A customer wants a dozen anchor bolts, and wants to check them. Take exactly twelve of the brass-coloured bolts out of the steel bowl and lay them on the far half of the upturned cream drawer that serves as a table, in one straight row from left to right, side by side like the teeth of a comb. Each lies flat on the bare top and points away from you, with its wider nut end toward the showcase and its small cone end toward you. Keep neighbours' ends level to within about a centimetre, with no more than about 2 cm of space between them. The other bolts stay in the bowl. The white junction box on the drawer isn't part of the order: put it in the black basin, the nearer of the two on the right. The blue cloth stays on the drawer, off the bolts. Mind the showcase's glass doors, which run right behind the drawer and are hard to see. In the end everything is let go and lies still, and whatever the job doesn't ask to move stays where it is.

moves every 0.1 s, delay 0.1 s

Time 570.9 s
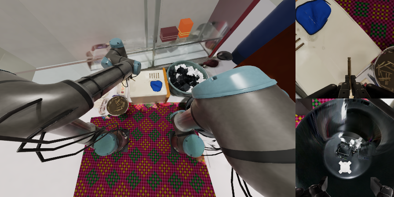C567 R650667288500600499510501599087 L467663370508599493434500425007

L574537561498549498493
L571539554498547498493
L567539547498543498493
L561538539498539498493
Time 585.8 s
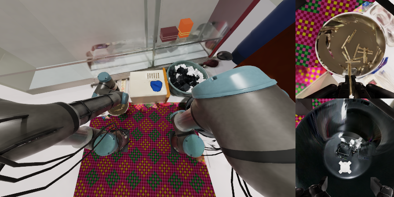C567 R650667288500600499510501599087 L436690334502600500416502554007

L537437535498465500493
L533444531498465500493
L525457523498470500493
L518468517499474500493
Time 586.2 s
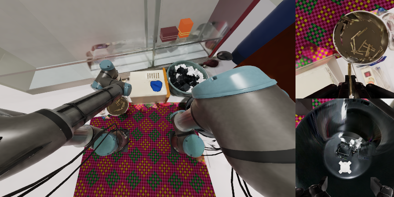C567 R650667288500600499510501599087 L445675343502600499404502528007

L512479511499482500493
L507487506500489500493
L503492503500494500493
L501496502
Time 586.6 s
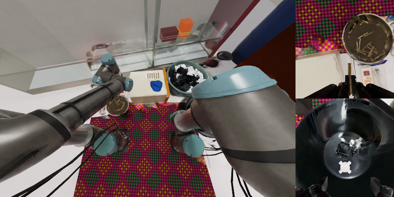C567 R650667288500600499510501599087 L448669346502600498401502511007

L500497501
L500498501
hold
hold
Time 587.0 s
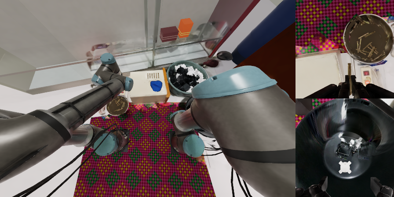C567 R650667288500600499510501599087 L449668346502600498400502509007

hold
L505500507
L521501528500499500493
L544505556500497500493
L572513585499495500493
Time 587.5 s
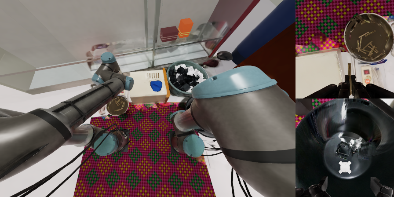C567 R650667288500600499510501599087 L450668349502600499400503509007

L597523606499494500493
L582522587499495500493
L594532590499494500493
L597540584500494500493
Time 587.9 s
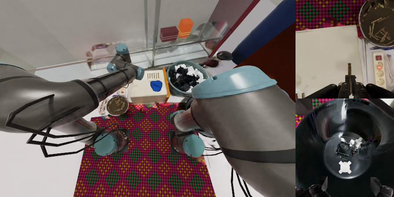C567 R650667288500600499510501599087 L469671371503600498400503504007

L578535564500496500493
L576538557500496500493
L560532543500497500493
L543524529
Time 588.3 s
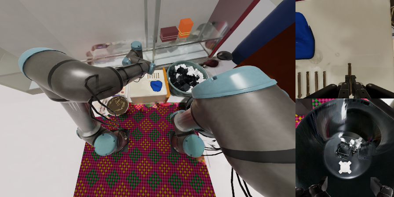C567 R650667288500600499510501599087 L489679388503600498400503500007

L527516518
L515510509
L507506504
L504504502
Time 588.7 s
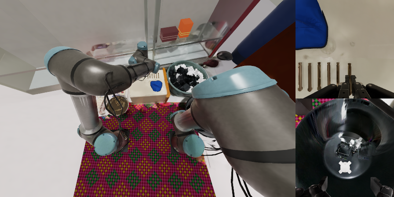C567 R650667288500600499510501599087 L497683393503600499400503499007

L502503501
hold
hold
hold
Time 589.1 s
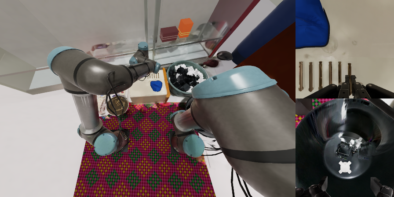C567 R650667288500600499510501599087 L498684394503600498400503498007

hold
L499499499
L499499499
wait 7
L500502499
L500504498
L500506498
L501507499
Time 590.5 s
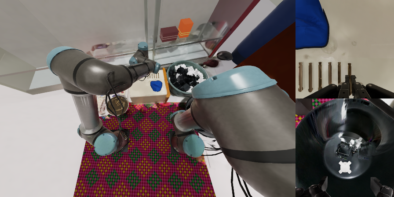C567 R650667288500600499510501599087 L498684393503600498400503499007

L501507499
L501507499
L501506499
L501505500
